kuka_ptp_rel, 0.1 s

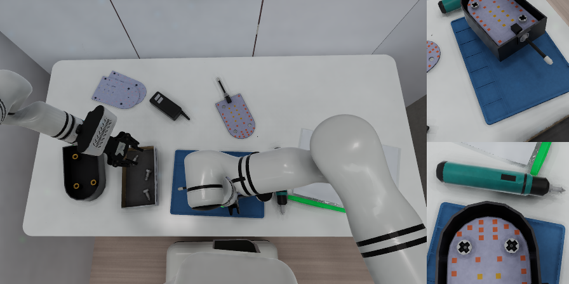R joints 97 108 -162 -78 86 73 176, 226 -32 93, 3 -18 -98, -98 -21 1, 3. L joints -83 -71 55 -57 142 62 -23, 330 237 135, -6 -45 -89, -94 33 -10, 31. Camera 157 -2 852, 28 4 -96, 2 -100 -3

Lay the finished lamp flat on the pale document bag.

R: PTP_REL {A1 -3.07, A2 -2.30, A3 0.49, A4 -3.69, A5 -2.59, A6 0.67, A7 -2.40}
R: GRIP(0.0)
L: PTP_REL {A1 0.03, A2 -0.29, A3 0.26, A4 0.85, A5 1.23, A6 0.01, A7 1.67}
L: GRIP(31.5)
